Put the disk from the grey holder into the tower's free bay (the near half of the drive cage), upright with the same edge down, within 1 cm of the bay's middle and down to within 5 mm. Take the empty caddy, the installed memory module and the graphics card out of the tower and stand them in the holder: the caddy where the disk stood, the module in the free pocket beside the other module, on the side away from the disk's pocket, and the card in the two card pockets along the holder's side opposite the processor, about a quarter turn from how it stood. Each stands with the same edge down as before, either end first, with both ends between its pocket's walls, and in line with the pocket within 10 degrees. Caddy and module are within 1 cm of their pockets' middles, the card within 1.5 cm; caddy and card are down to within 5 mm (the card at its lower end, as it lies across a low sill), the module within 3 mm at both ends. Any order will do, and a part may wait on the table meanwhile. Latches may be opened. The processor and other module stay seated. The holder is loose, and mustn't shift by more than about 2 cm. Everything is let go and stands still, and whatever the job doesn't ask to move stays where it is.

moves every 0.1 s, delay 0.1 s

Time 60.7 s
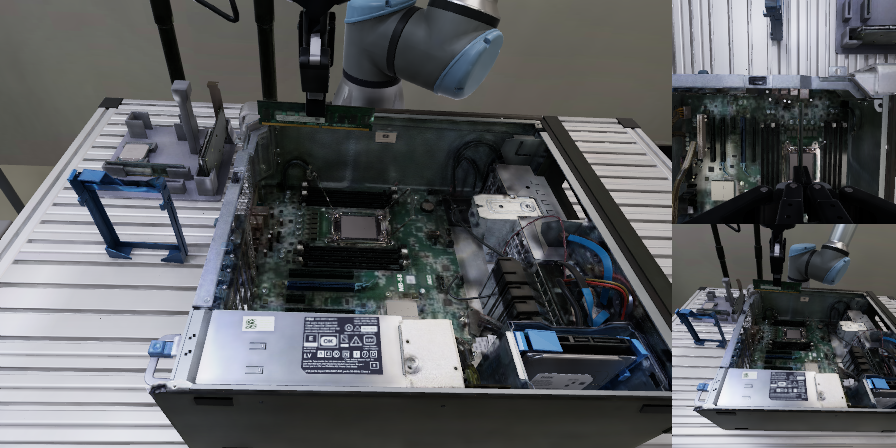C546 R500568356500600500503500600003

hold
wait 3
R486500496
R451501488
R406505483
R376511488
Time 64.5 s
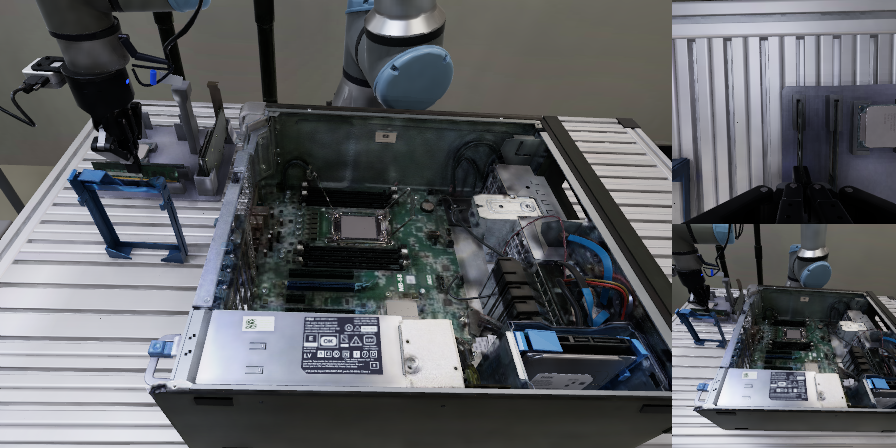C546 R427614384500600500504500600003

R500504500
R500503500
R500502500
hold
hold
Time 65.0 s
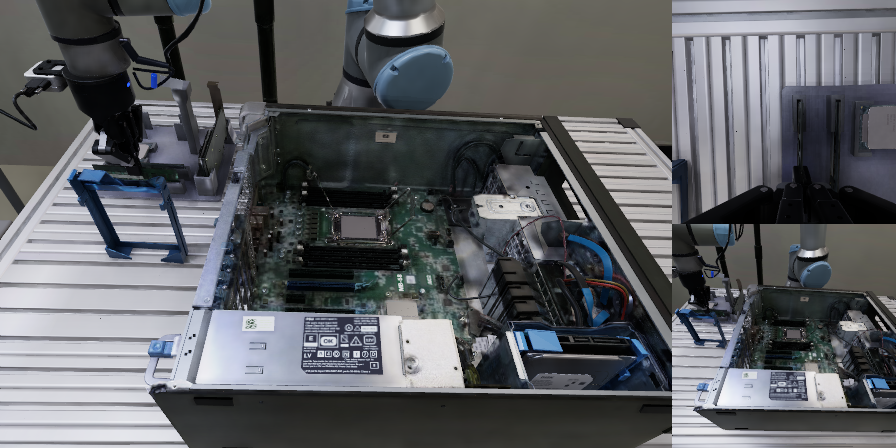C546 R427615384500600500504500600003

hold
R500502500
R500504500
R500505500
R500504500
R500503500
R500503500
R500503500
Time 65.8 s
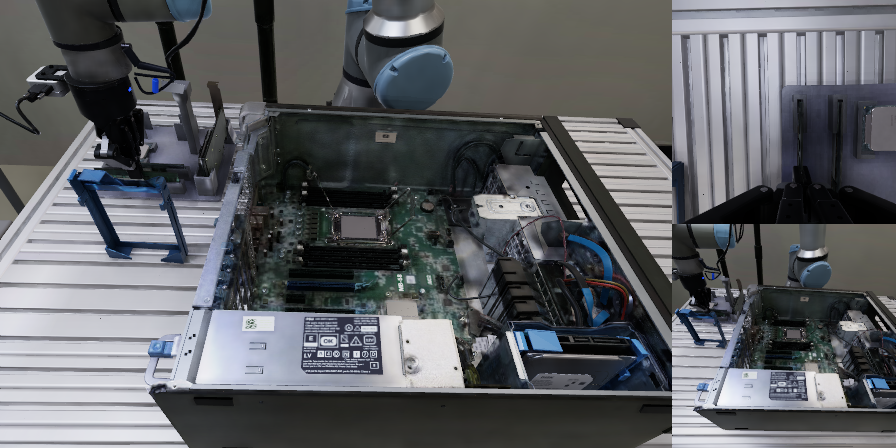C546 R427617384500600500504500600003

R500503500
R500503500
R500503500
R500503500
R500502500
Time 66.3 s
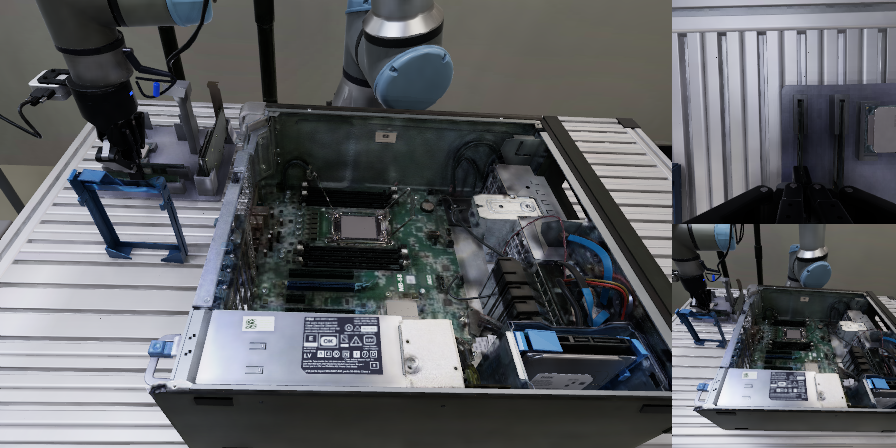C546 R427618384500600500504500600003

R500503500
R500503500
R500503500
hold
hold
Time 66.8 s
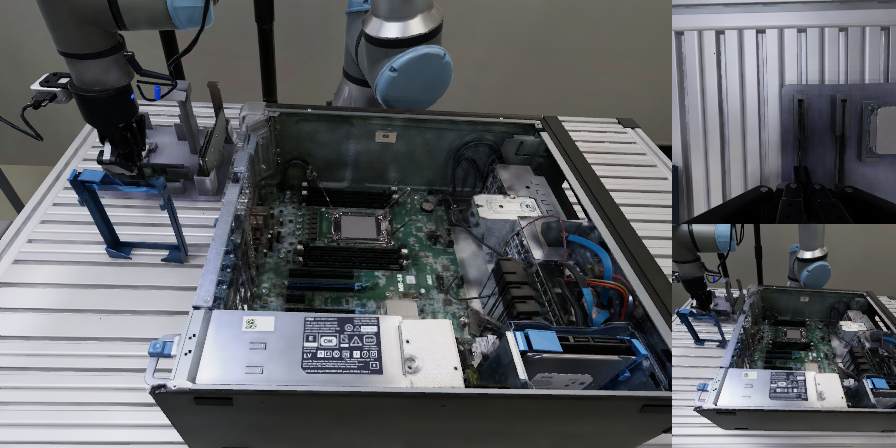C546 R427619384500600500504500600003

hold
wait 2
R500500500501500500515
R500499500501500500515
R500499501501500500514
hold
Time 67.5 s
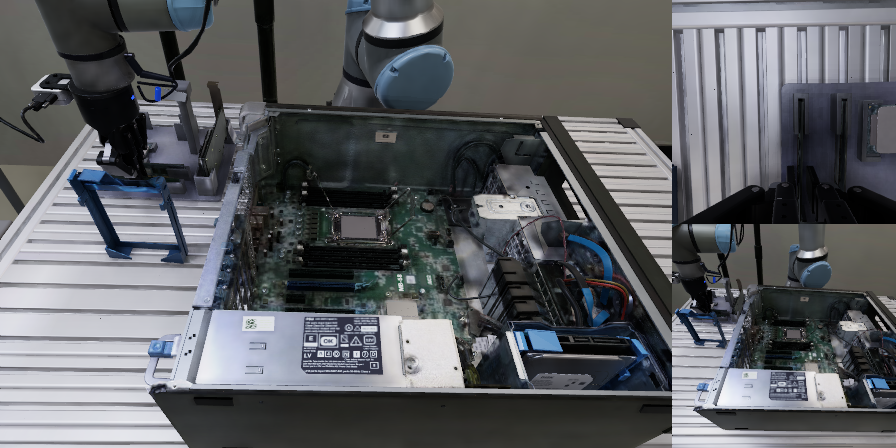C546 R428619384500600501504499600014

R499492500
R499487500
R499488500
R500491500500500500507
R500493500500500500507
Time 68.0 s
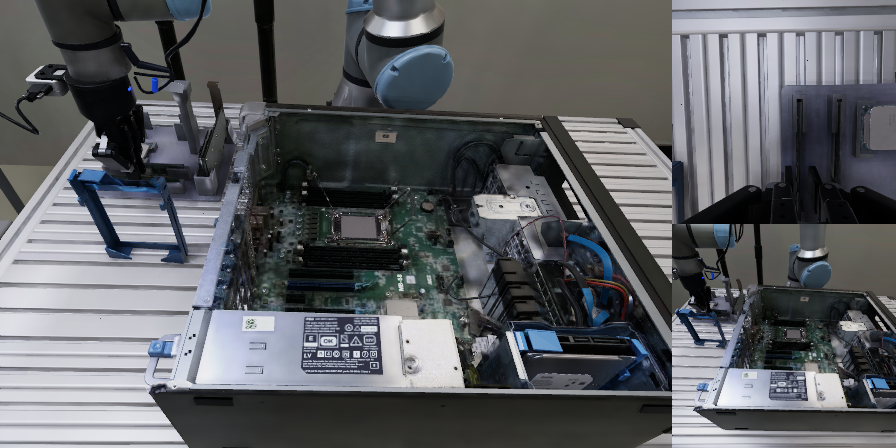C546 R427616384500600501504499600017

R500494500500500500507
R500497500
hold
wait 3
R501491494
R507470480
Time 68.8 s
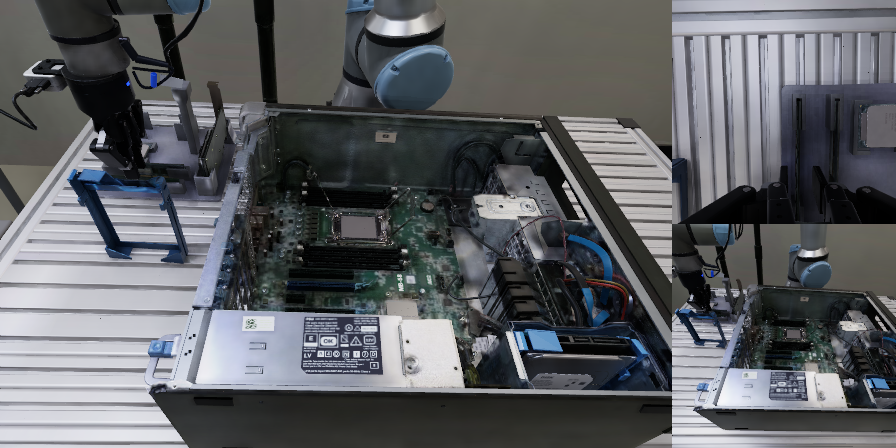C546 R428614384500600501504499600025

R518443464
R529426456
R534426460
R528446473
R515474487
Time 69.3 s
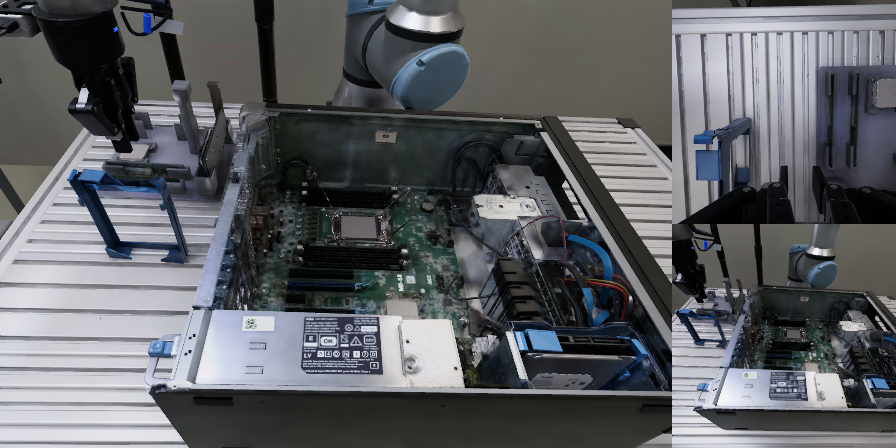C546 R436591370500600501504499600025

R505494497
hold
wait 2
R501500485
R503500455
R505501442
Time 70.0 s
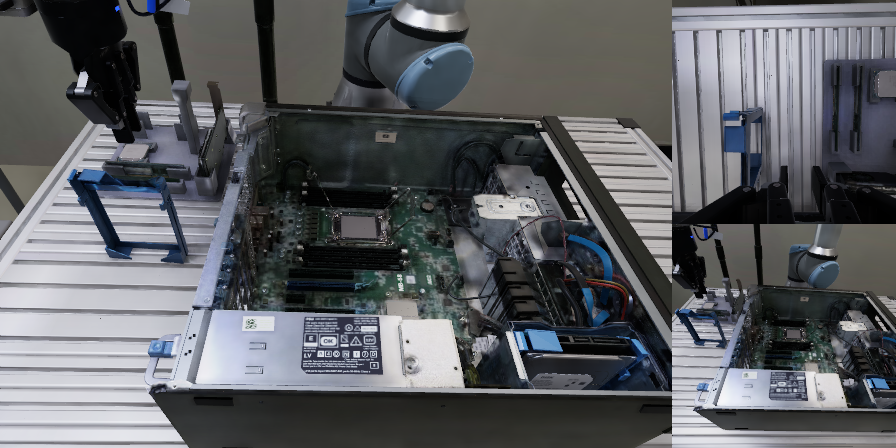C546 R440584363500600501504499600025

R504501462
R502501489
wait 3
R499502500499500500500
R499503500
R500508500
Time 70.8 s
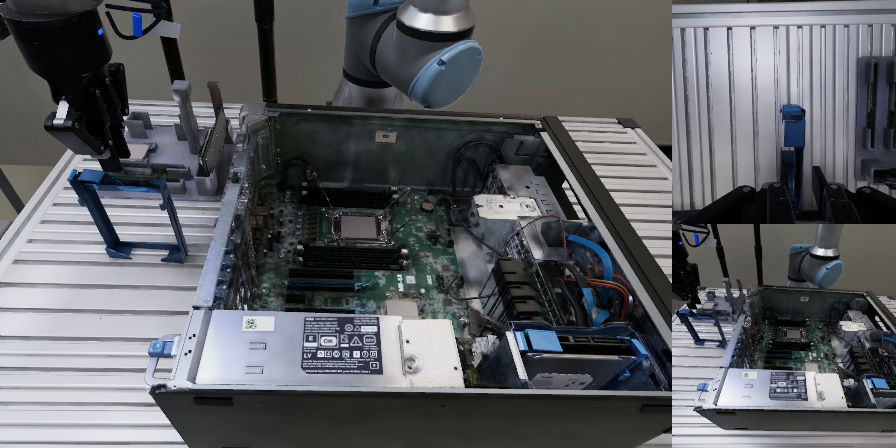C546 R441584351500600500504500600025

R501510500
R501512500
R501511500
R501510500
R501510500
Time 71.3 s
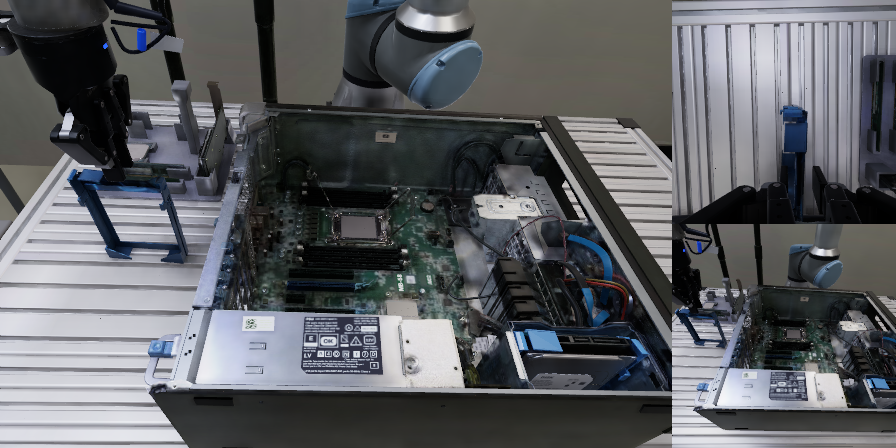C546 R441588351500600500504500600025

R501508500
R501508500
R501507500
R501507500
R501506500
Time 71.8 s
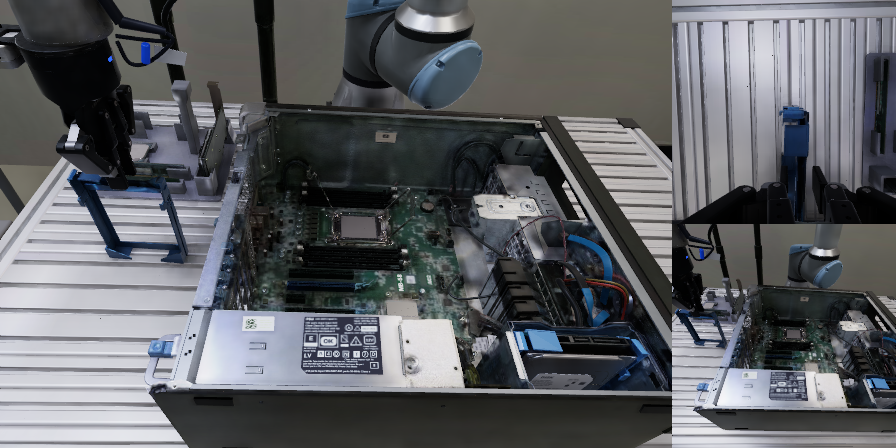C546 R441591351500600500504500600025

R501506500
R501505500
R501505500
R501504500
R501505500
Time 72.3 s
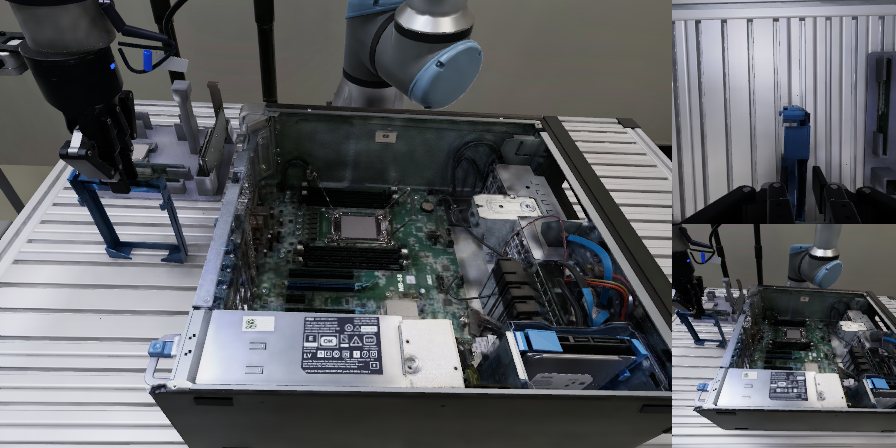C546 R441593351500600500504500600025

R501504500
R501505500
R501504500
R501505500
R501504500
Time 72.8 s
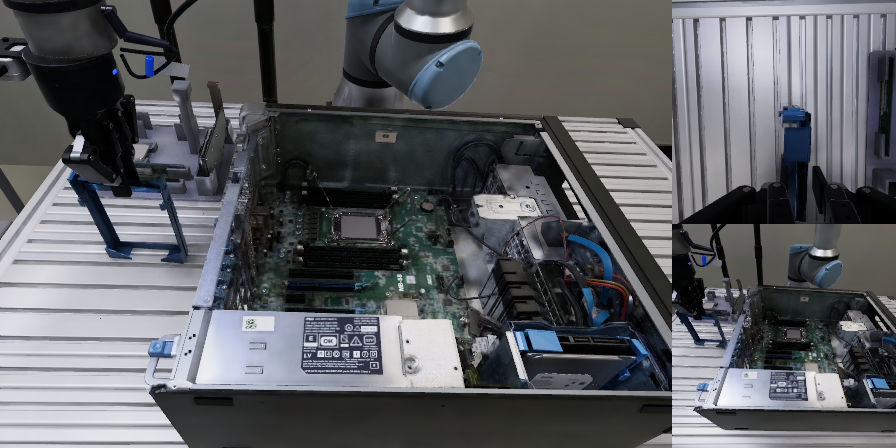C546 R441594351500600500504500600025

R501505500
R501504500
R501504500
R501503500500500500476
R501502500500500500476
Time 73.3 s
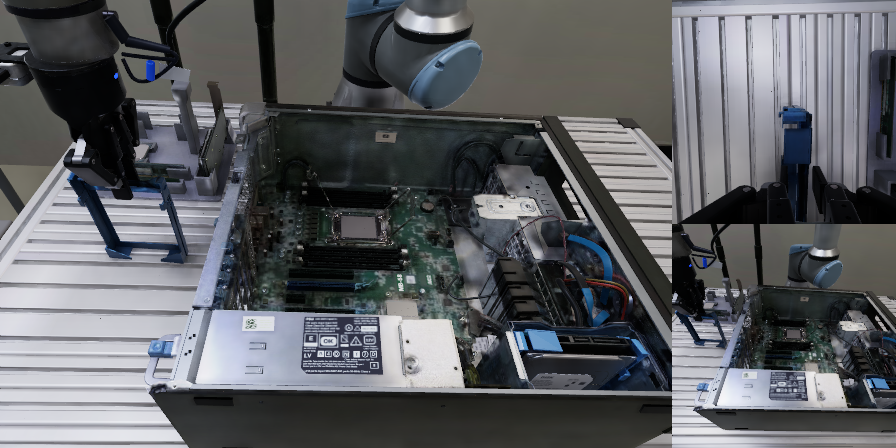C546 R441595351500600500504500600025

R501502500500500500477
R501501500500500499491
R501501500500500499492
R501501500500500499492
hold
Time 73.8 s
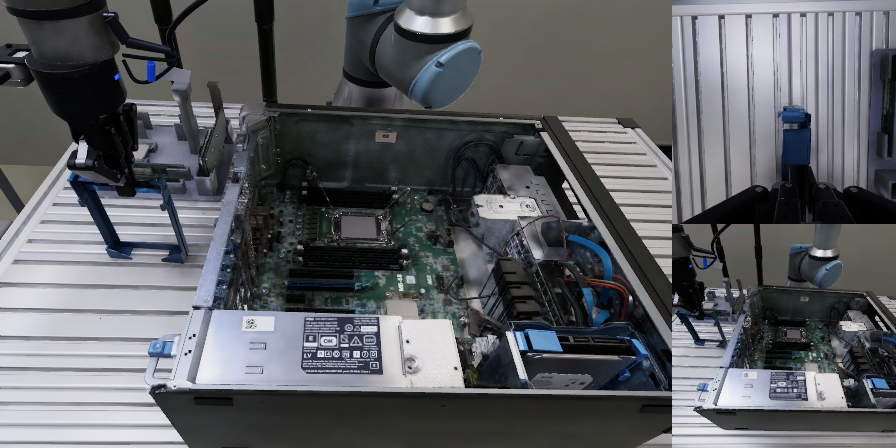C546 R441596351500600500504500600009

R500495501
R500489501
R500490501
R499494499
R499498500
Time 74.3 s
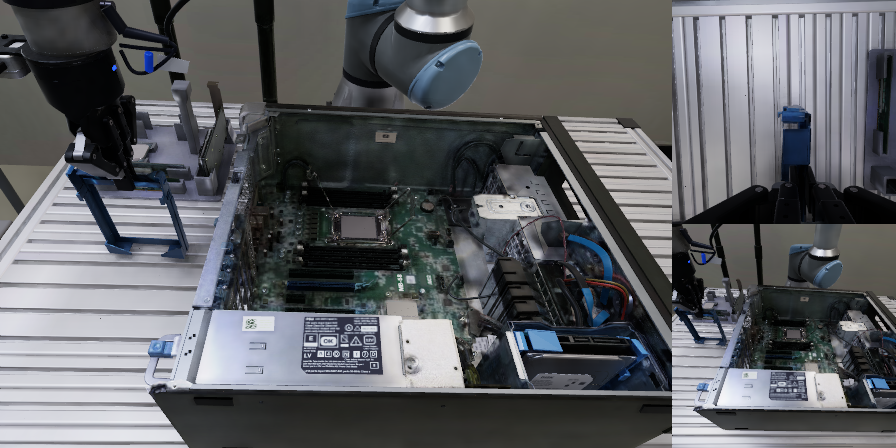C546 R441593352501600500504500600009

R499498500
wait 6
R496498505
R485492520
R471484542
R460476564
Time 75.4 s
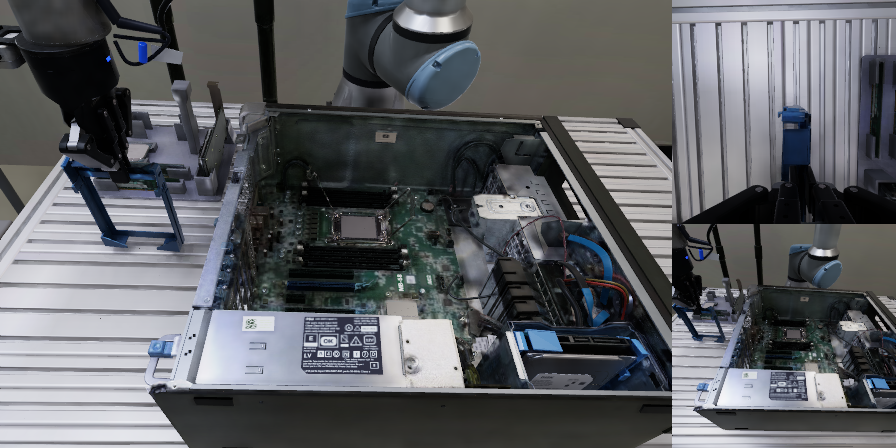C546 R438591356501600500504500600009

R457471582
R460467595
R468466602500501500492
R478467601
R488470594
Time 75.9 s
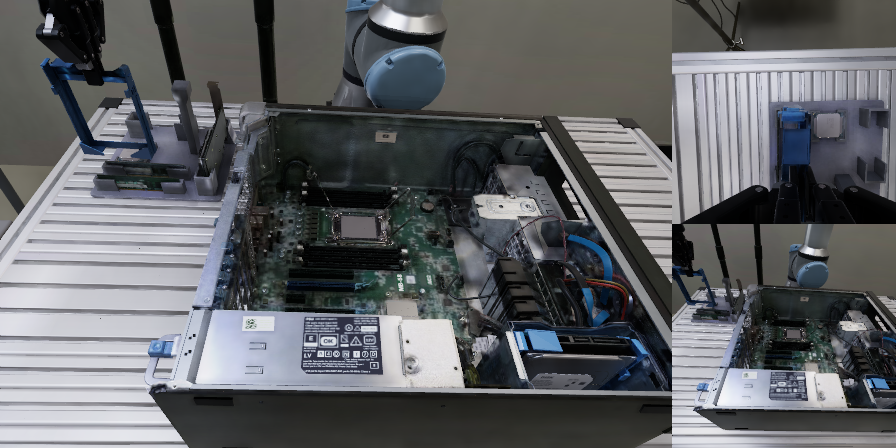C546 R421577395501600500504500600009

R497474581
R502480563
R503488540499500501492
R501495518
R501500504
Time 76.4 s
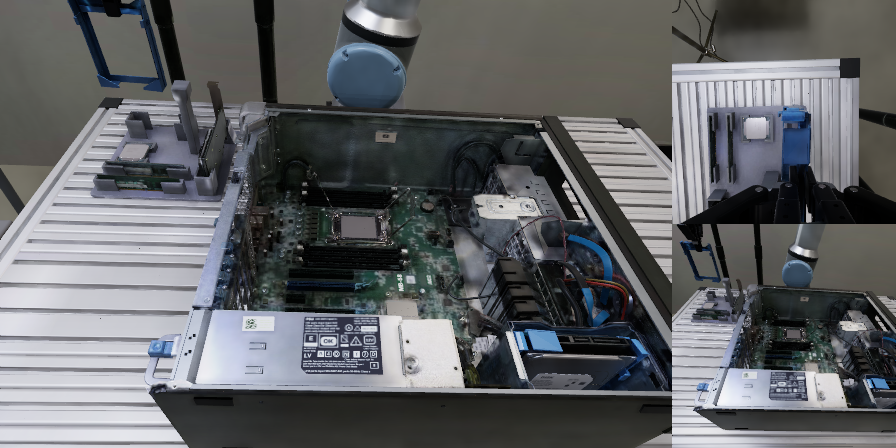C546 R421568426500600499505501600009

R501501499
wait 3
R506516501
R519543503
R525553504500501501492
R517534503
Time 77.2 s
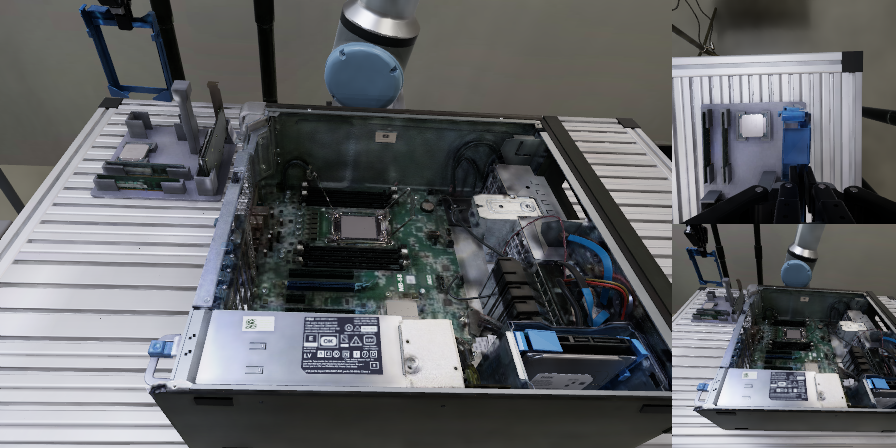C546 R423573426500600499504501600009

R505509501
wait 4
R499501500
R499503500500500499492
R499503500
R500503500
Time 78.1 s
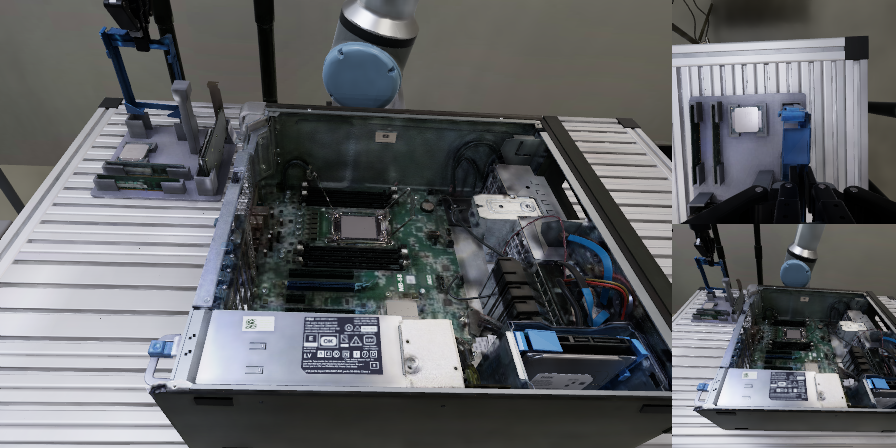C546 R427582427499600499505501600009

R500503500
R500503500
R500504500
R501504500
R501504500
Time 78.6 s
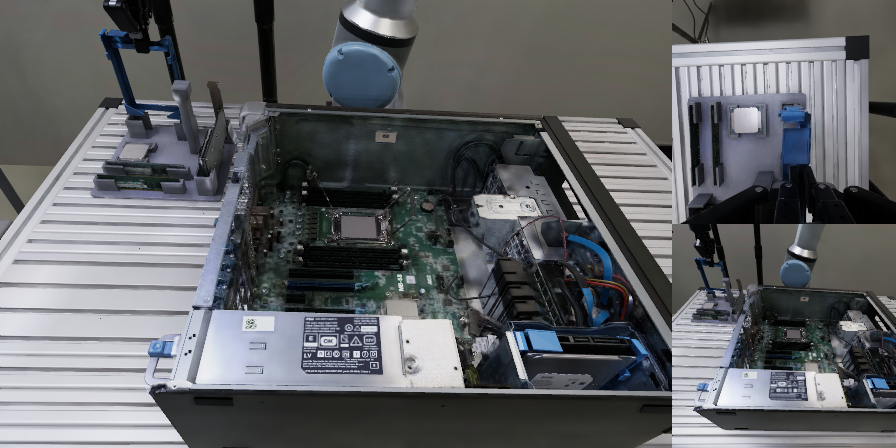C546 R427583427499600499505501600009

R501504500
R500504500
R501505500
R501504500
R501504500
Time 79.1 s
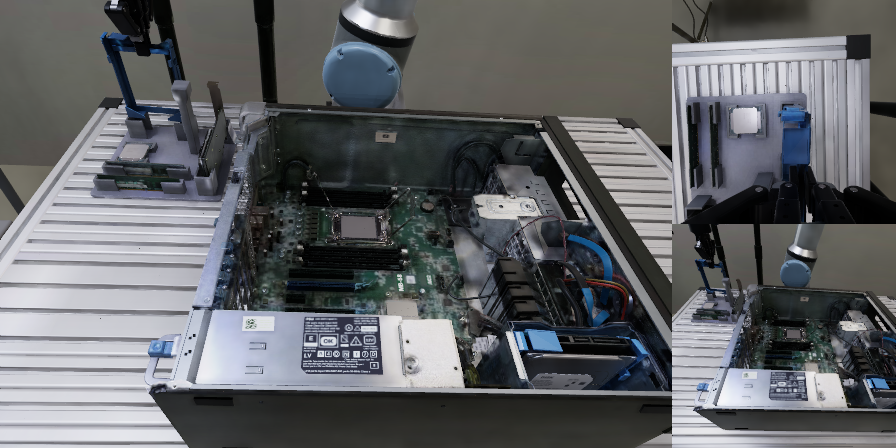C546 R427584427499600499505501600009

R500504500
R500503500
R501502500
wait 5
R500504500
R500507500
R500508500
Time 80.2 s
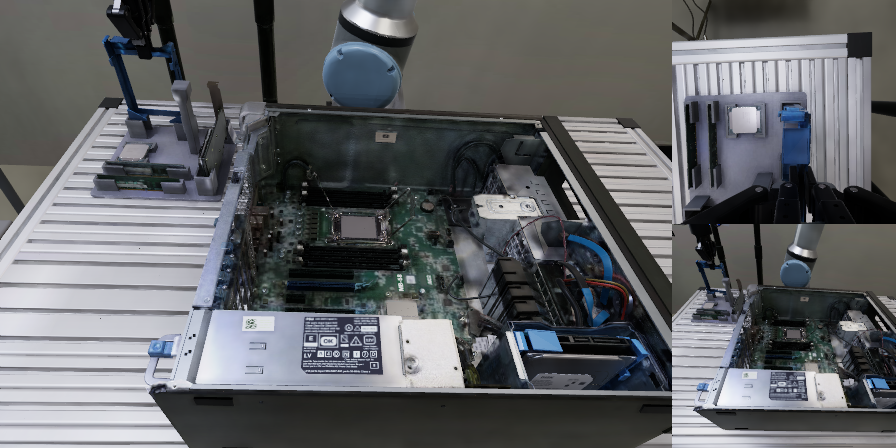C546 R427586427500600499505501600009

R500507500
R500507500
R499507500
R500506500
R500505500
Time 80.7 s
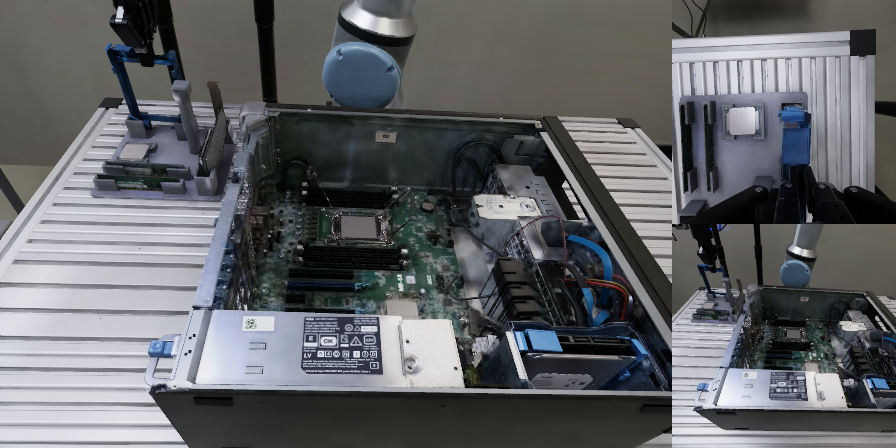C546 R427589427500600499505501600009

R500504500
R499504500
R500504500
R500504500
R500503500
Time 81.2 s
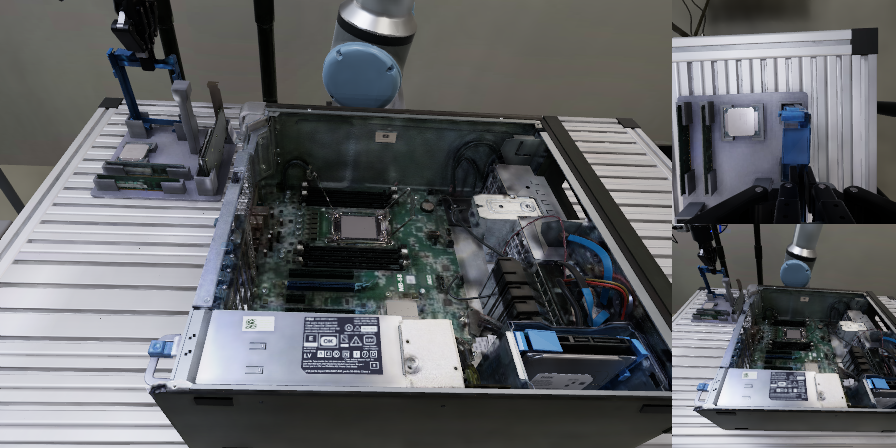C546 R427591427500600499505501600009

R499503500
R500503500
R500504500
R500503500
R500503500
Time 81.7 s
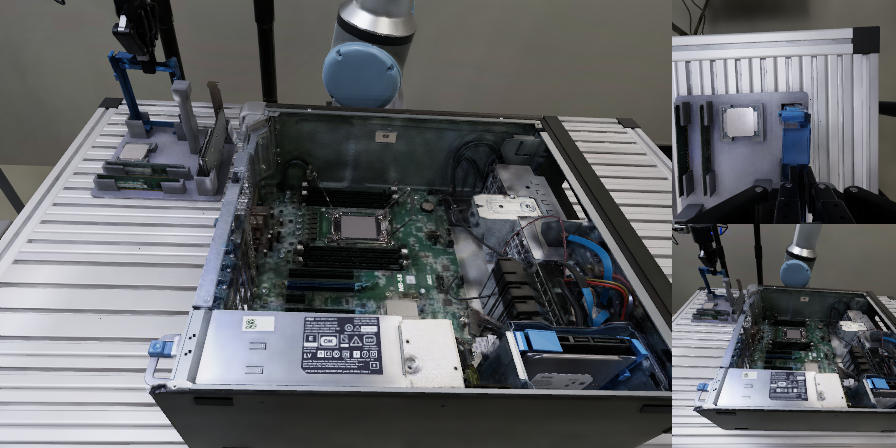C546 R427592427500600499505501600009

R500503500
R500504500
R500503500
R500502500
hold
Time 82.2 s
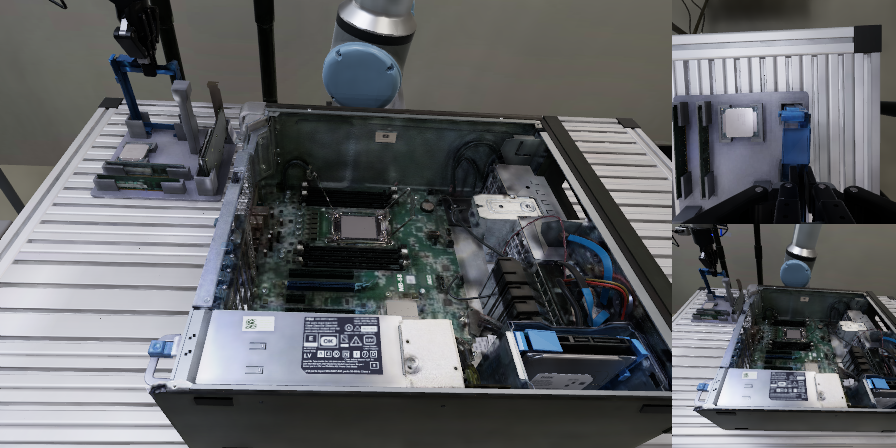C546 R427593427500600499505501600009

hold
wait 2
R500500500500499500514
R500500500500499500513
R500499500500500500513
R500499500500500500505
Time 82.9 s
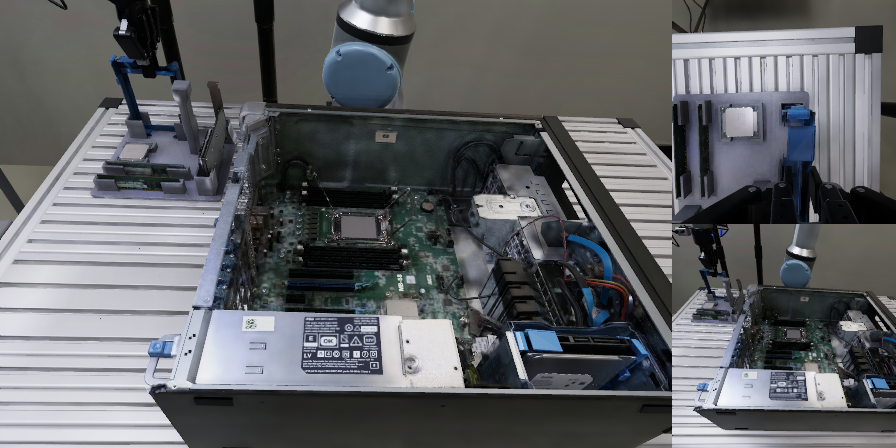C546 R427593427500600499505501600018

R500493500
R499487500
R499482500
R499482500
R500485500
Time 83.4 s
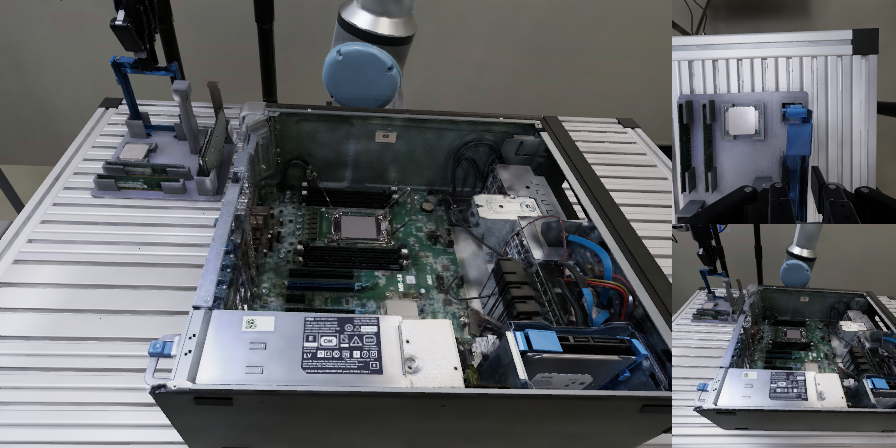C546 R427590427500600499505501600022

R499485500
R500485500
R499482500
R500482500
R499485500
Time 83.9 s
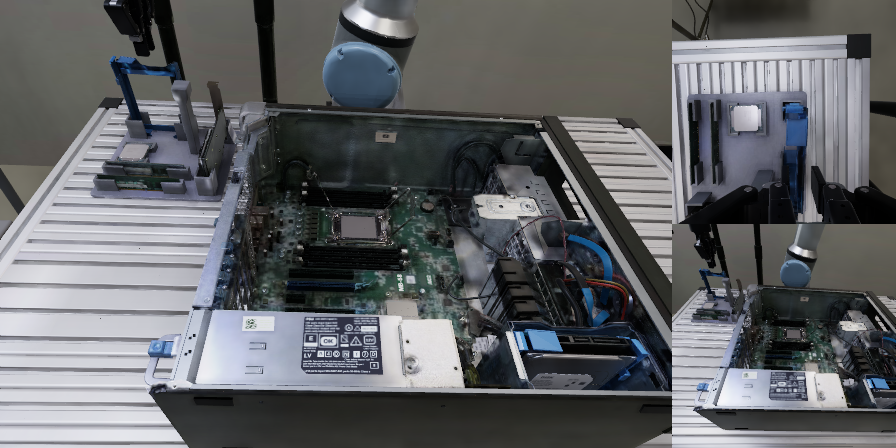C546 R427583427500600499505501600022

R499485500
R499484500
R500482500
R500482500
R500488500
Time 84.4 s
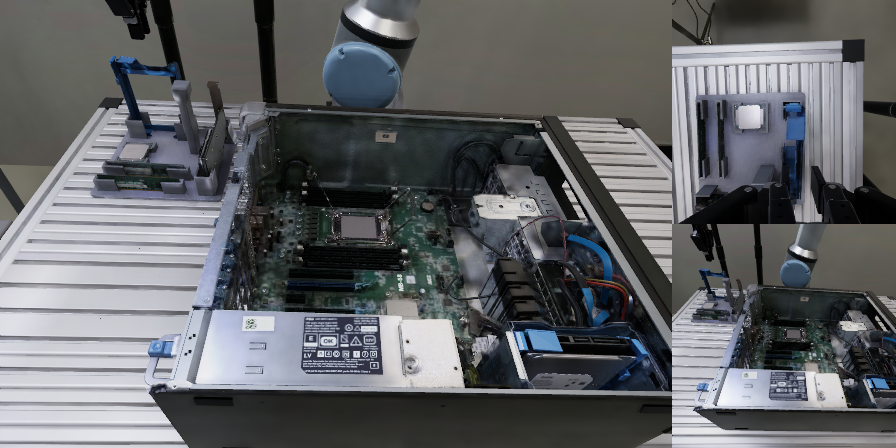C546 R427576427500600499505501600022

R499494500
hold
hold
hold
hold
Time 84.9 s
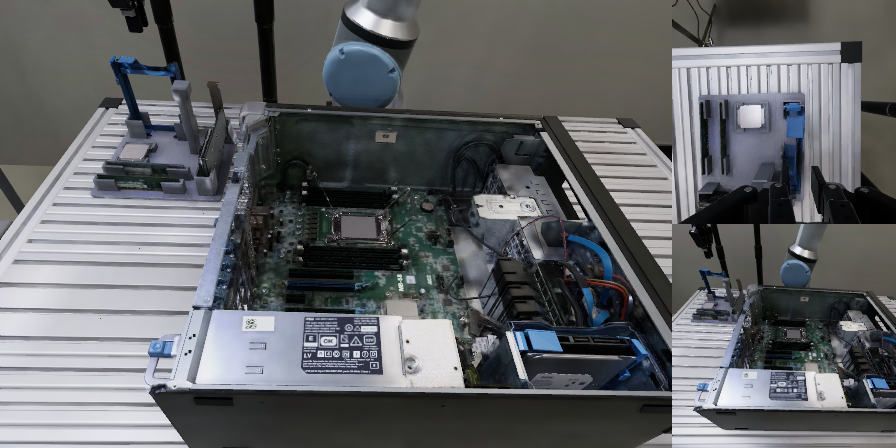C546 R427574427500600499504501600022

hold
hold
hold
hold
hold
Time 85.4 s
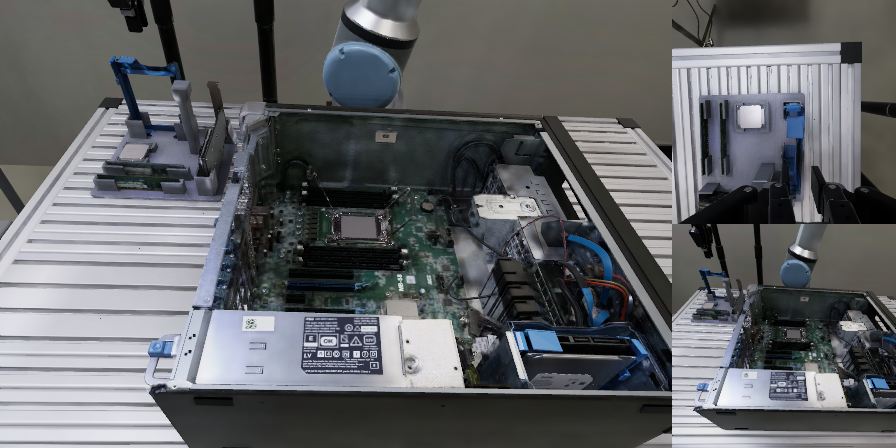C546 R427574427500600499504501600022

hold
hold
hold
hold
